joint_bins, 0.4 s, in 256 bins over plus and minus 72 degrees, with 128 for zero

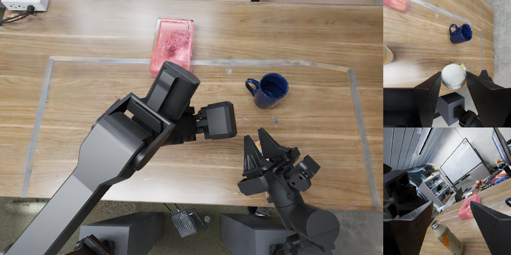R joints 19 42 13 39 -8 42, 279 -128 254, 88 45 17, 44 -63 -64, 59. L joints -36 92 97 -60 13 -45, 304 -22 257, 32 -51 -80, -2 -84 54, 35. Camera 150 2 753, 28 1 -96, 2 -100 0

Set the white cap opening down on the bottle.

107 116 153 63 128 106 177 139 88 72 163 111 170 90
